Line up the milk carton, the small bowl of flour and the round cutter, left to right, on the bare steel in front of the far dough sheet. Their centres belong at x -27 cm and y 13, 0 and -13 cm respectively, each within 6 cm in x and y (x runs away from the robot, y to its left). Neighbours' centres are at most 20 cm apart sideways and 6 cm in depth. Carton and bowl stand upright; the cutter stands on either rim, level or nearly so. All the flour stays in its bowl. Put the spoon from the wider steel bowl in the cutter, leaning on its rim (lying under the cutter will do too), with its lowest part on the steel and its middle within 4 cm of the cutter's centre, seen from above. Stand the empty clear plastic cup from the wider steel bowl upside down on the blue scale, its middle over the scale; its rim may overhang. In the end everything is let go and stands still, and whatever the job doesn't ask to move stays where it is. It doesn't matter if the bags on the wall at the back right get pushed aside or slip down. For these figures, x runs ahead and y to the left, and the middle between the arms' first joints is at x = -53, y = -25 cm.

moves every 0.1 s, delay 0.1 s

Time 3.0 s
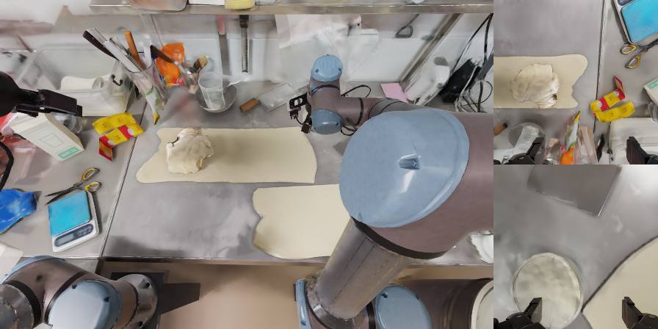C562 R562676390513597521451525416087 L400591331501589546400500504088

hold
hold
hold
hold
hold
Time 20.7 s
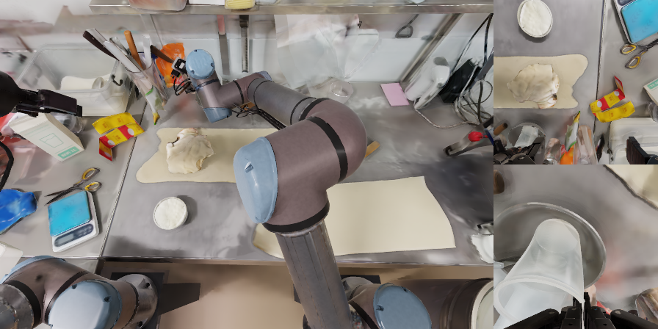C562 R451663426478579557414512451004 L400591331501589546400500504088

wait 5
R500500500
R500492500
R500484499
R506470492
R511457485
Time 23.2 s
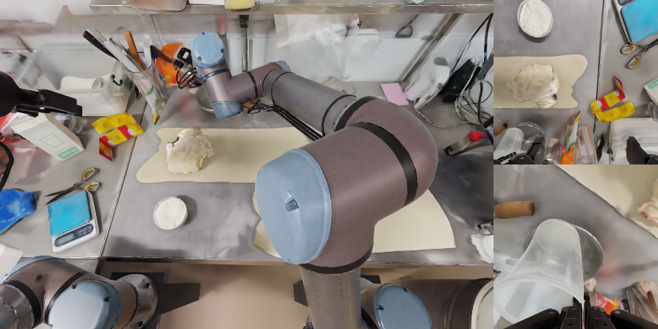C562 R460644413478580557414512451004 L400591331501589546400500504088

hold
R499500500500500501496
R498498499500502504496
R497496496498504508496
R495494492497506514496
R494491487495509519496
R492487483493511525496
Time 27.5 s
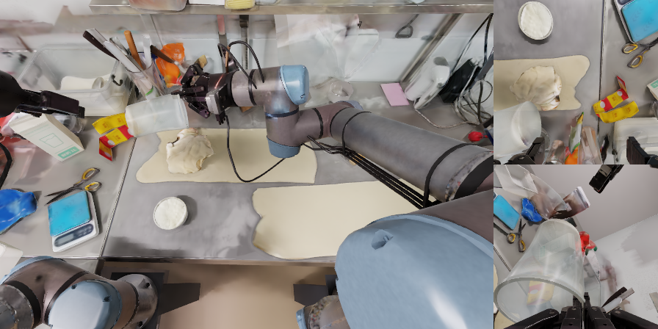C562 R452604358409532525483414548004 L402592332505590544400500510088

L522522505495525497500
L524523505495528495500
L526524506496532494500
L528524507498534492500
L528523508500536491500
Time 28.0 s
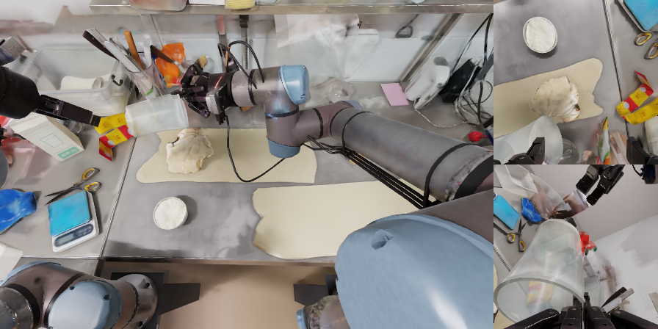C562 R452604358409532525483414547004 L409599333520591536407506537088

L528521509502537490500
L527518509505537488500
L525515510508536487500
L523512511510535486500
L520509511512533486500
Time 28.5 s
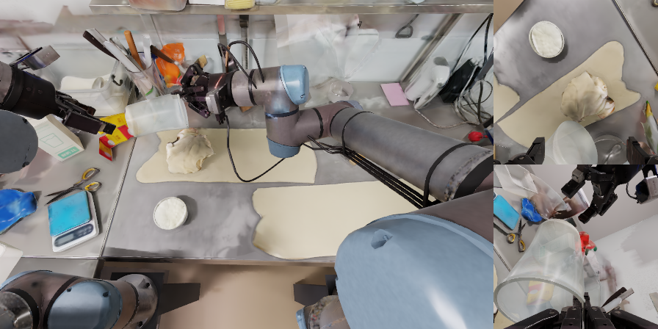C562 R452604358408532525483414547004 L418605336543586527429513570088

L517506512514531486500
L514504512516529486500
L511501511517526486500
L509500511517523487500
L506498510516519488500
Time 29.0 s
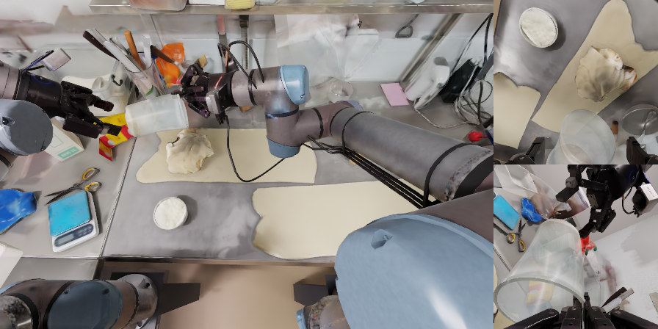C562 R452604358408532525483414547004 L423606339562575523456509589088

L504498509514516490500
L502498507512512492500
L501498505509508494500
L500499503506505496500
L500500502503503498500
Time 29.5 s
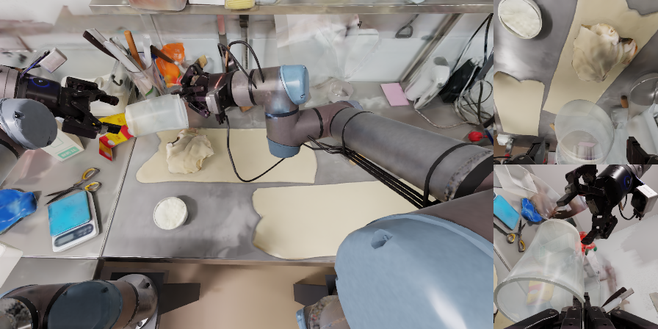C562 R452604358408532525483414547004 L424605341572566522470501595088

hold
hold
hold
hold
hold
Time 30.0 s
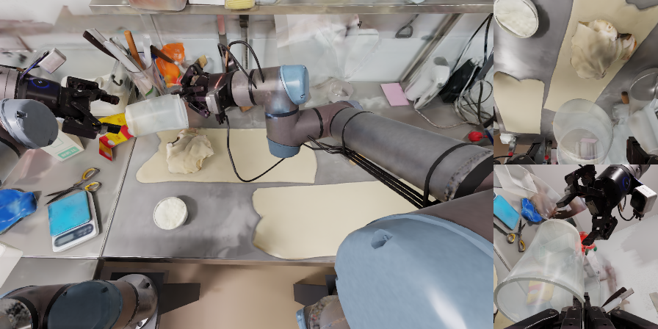C562 R452604358408532525483414547004 L424606341573565522471500596088

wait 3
L504502501
L508505502500501501500
L512508503
L515512503
L516514504
L516515504
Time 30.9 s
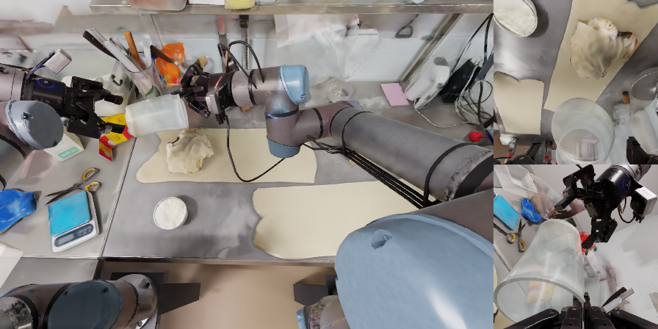C562 R452604358409532525483414547004 L426607342573565521472500596088

L515515504
L514514504
L513513503
R500500501 L512511503
L508509502
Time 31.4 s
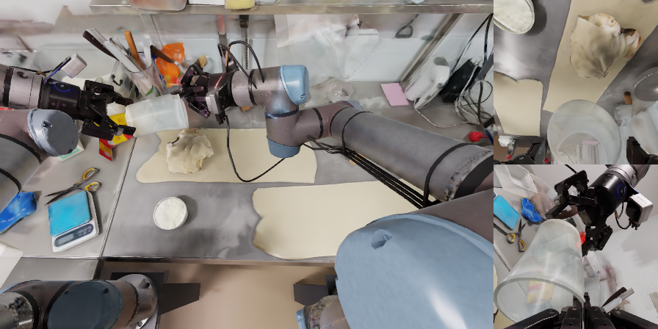C562 R452604358409532525483414547004 L431611344572566521472500596088

L506506501
L503504500500501500460
L502503499500501500460
R500499500 L501502499500501500460
L501502499
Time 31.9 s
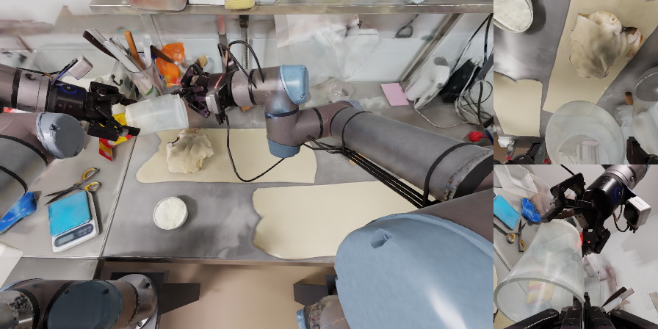C562 R452604358409532525483414548004 L432612344572566521472499596079

L501501499499500500460
L501501499499500500460
R500499500500500501526 L501500499499500500460
R500499500501500501526
R500499500501500501526
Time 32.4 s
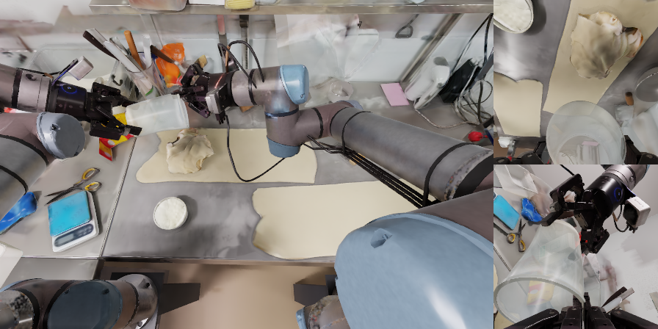C562 R452604358408532525483414548004 L432612344572566521472500596078

R500499500501500500526
R503497501500500500519 L496495499
R506495501 L492492498
R508493502 L488489497
R507492501 L489489497
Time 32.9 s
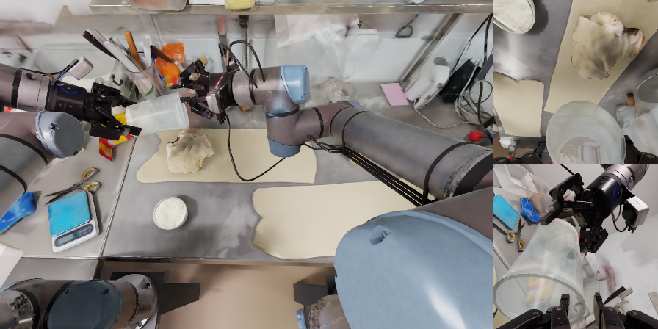C562 R453604359408531525484413547030 L431612343572566520473501596078

R507492502 L489489497
R507492502 L490488497
R508492502 L490488497
R508492502 L491488498
R507492501 L491488498
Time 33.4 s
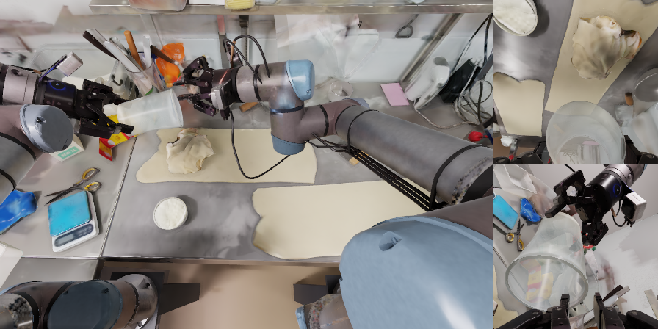C562 R455602359408531525484414547030 L428608342572566520473501596078

R507493501 L492489498
R506493501 L492489498
R505494501 L493490498
R504494501 L494492498
R504495501 L495492499
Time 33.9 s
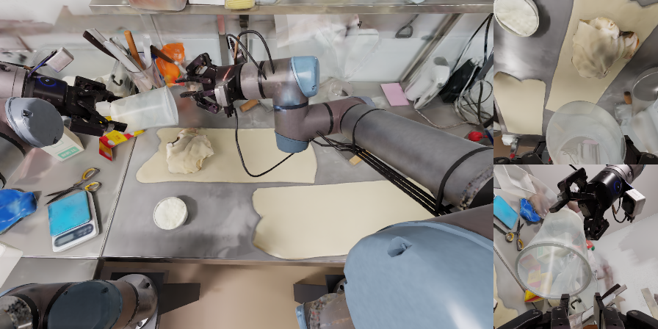C562 R457600360408531525484414547030 L426606342572566520473501596078

R504495500 L496492499
R504495500 L497492499
R503495500 L498493500
R503496500 L498493500
R503496500 L498494500
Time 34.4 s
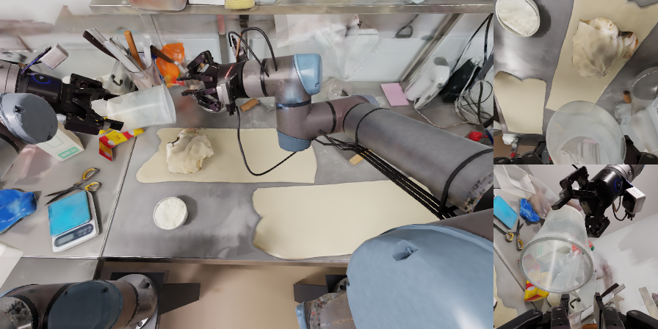C562 R458599360408531525484414547030 L425604342572566520473501596078

R502496500 L498494500
R502496500 L498494500
R502497500 L498494500
R502497500 L499494499
R502497500 L499494499
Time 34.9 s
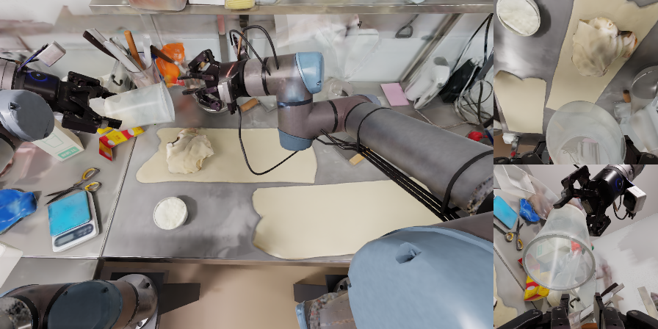C562 R459598360408531525484414547030 L425602342572566520473501596078

R502497500 L499494499
R502496500 L499495500
R502496500 L498495500
R502496500 L498495500
R502497500 L498495500
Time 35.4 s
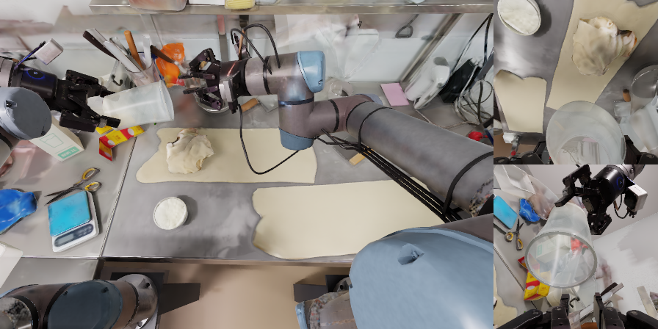C562 R459598361408531525484414547030 L425601342572566520473501596078

R502497500 L499496500
R501498499 L499497500
R501498499 L499498500
hold
hold
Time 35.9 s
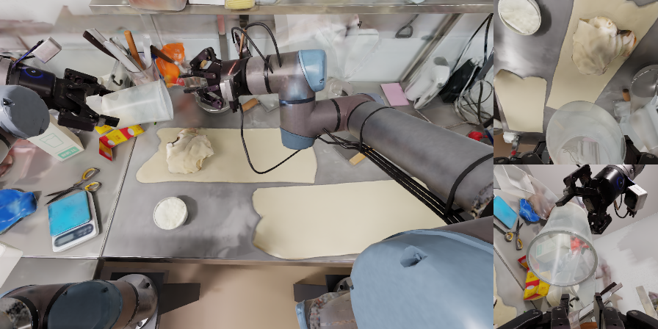C562 R460597361408531525484413547030 L424601342572566520473501596078

hold
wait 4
L497504500498499501490
L489516500492495503490
L475535499483489508490
L458556496472481513490
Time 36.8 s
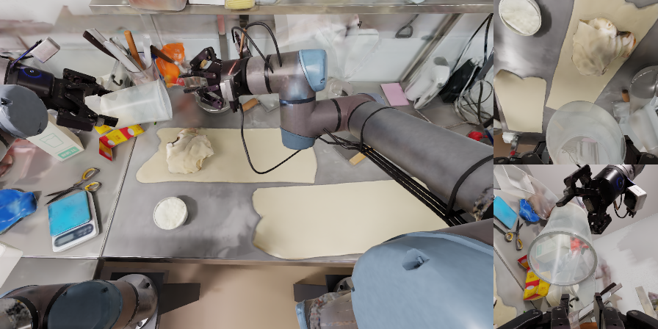C562 R460597360408531525484413547030 L423602341571567520470503595078

L440576490462474519490
L423589479453467525490
L408597466447462530490
L426575469458470525490
L418573457456468528490
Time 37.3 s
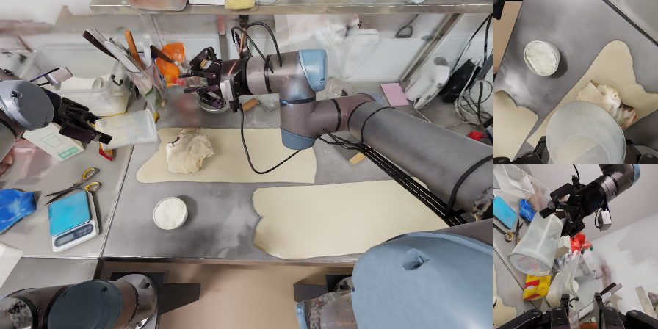C562 R460597360408531525484413547030 L402626337549587504439530574078

L411567446455468532490
L401564433452466538490
L420548444462474531490
L418539439463475534490
L419529438465477535490
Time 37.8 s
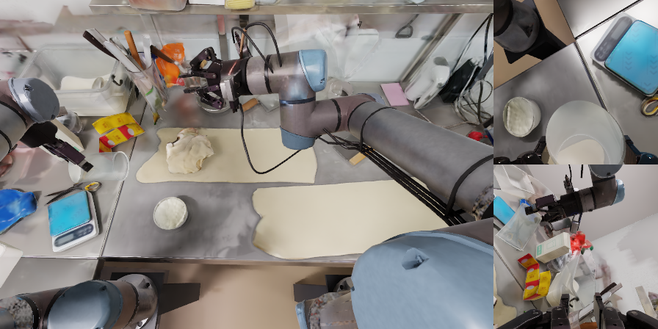C562 R460597360408531525484413547030 L377645321521594475411529536078

L417522436465478536490
L421514439468481535490
L432508448473485531490
L449503461480490524490
L467501475487494516490
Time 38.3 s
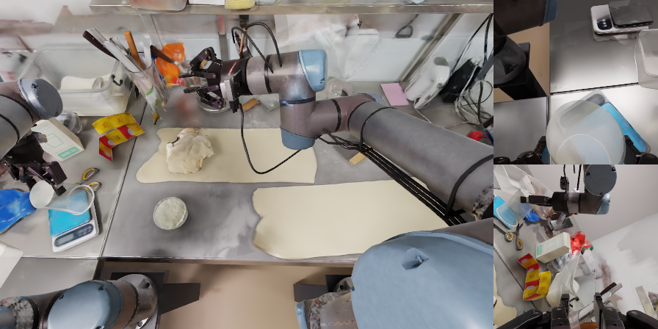C562 R460597360408531525484413547030 L354650304497585447401503510078

L481500485492497509490
L490500492496499505490
L495501496498500502490
L497501498
hold
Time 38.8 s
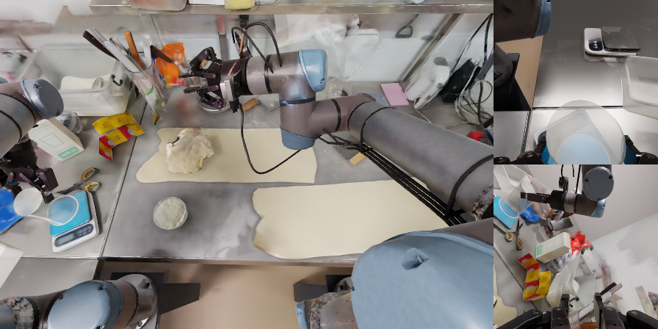C562 R460597360408531525484413547030 L349650300492581442400496508078

hold
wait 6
L501504501
L501508501
L501511501
L501513501
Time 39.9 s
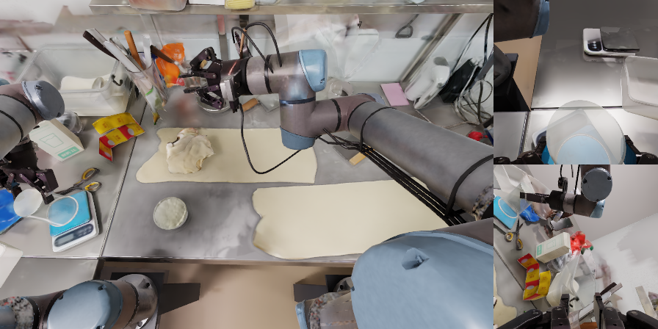C562 R460597360408531525484413547030 L349651300492581441400496508078

L501513501
L500512500
L500509500
L500506500
L500503501
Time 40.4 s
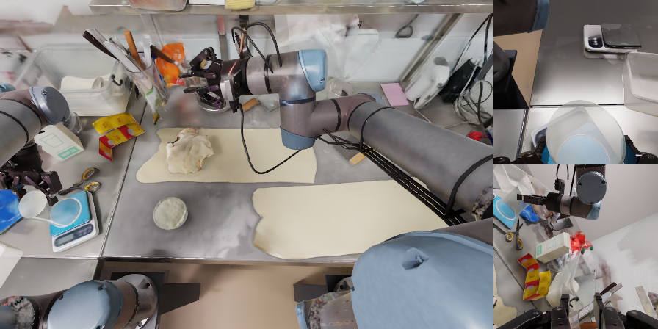C562 R460597360408531525484413547030 L349655300492581441400496508078

hold
L500500501500500500514
L501500500500500500510
L501499500500500500510
L501499500500500500510
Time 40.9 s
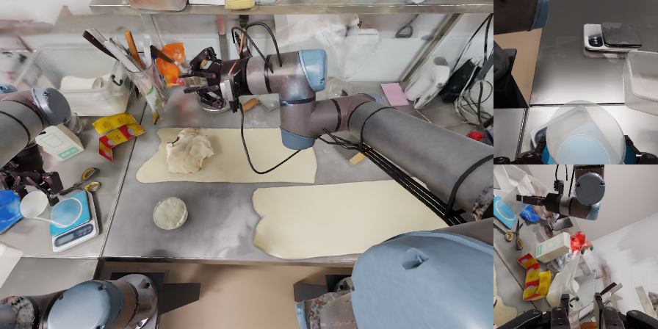C562 R460597360408531525484413547030 L349655300492581441400496508078

L501493504500500500510
L501488509
L502480515
L502474520
L500467521
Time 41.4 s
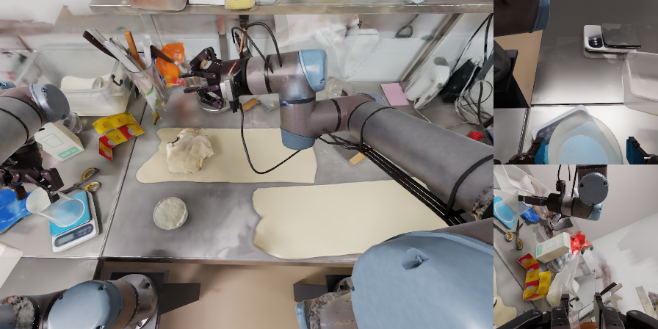C562 R460597360408531525484413547030 L349652302492581441400496508087

L498461522
L494462516
L491464511
L492474506
L493482503
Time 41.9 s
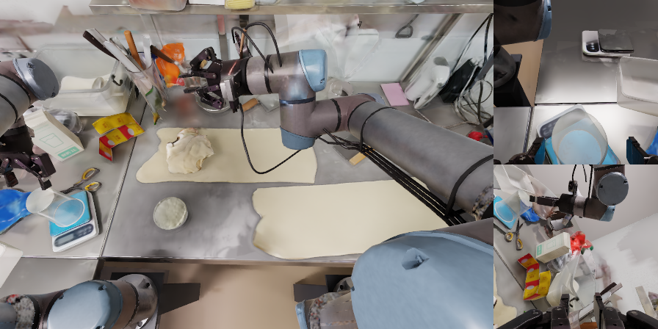C562 R460597360408531525484413547030 L348641308492581441400496508087

L495490501
L497495501
L498497500
L498498500
hold
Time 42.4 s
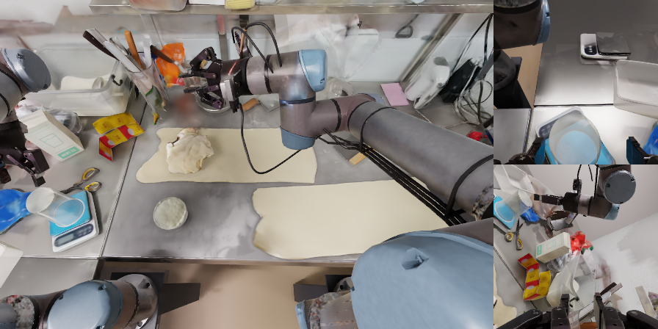C562 R460597360408531525484413547030 L347639308492581441400496508087

hold
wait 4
R502501503
R507505509503501498500
R516511520506503496500
R527519533510505493500
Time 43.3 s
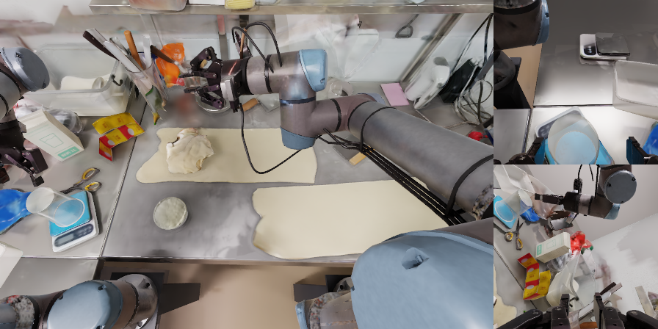C562 R461597361409531526483413546030 L347639308492581441400496508087

R540528546514507490500
R553536557518508486500
R567543565520509483500
R580550571523510479500
R594556575524510475500
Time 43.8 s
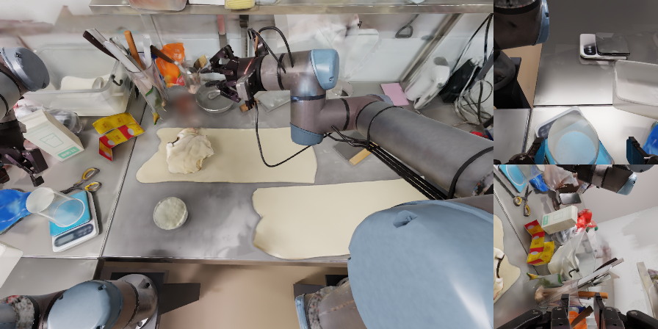C562 R475606377416537539474409532030 L347639308492581441400496508087

R576545558518508480500
R585548557518508477500
R594551556518508475500
R610558558519508470500
R590547545515506475500
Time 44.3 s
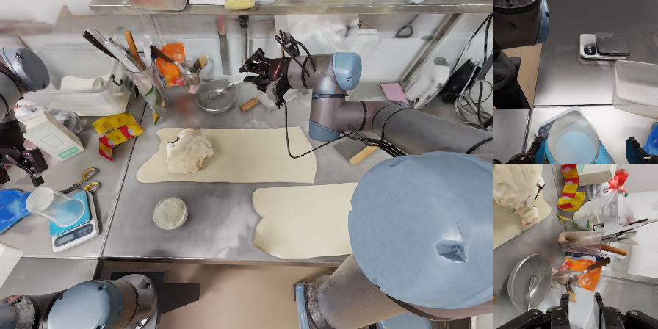C562 R502621396431547555454413516030 L347639308492581441400496508087

R599551543514505472500
R607553539513504470500
R620558537513504466500
R597547527509503473500
R602549522508502472500
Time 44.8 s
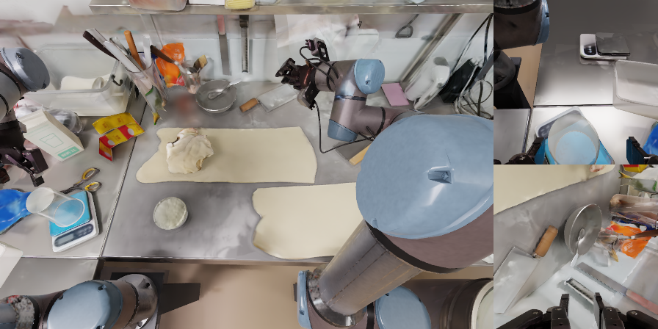C562 R534636408450556566430429507030 L347639308492581441400496508087

R604549516506501471500
R611551512505501469500
R613552508503500468500
R609550503502499470500
R599545498500499472500
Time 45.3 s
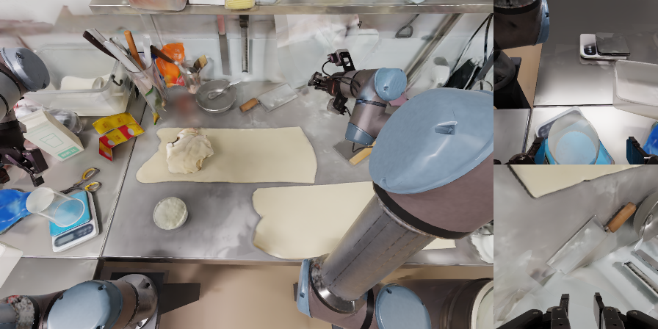C562 R566650412470565570411454504030 L347639308492581441400496508087

R585539495499499476500
R569532494499499481500
R550524494499499486500
R532516496499499492500
R518510497499500495500
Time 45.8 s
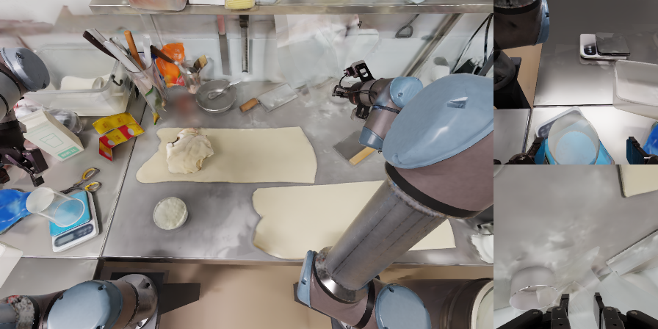C562 R588660411483570569404474503030 L347639308492581441400496508087

R509506498
R505504498
R503504499
R502503499
R501503499
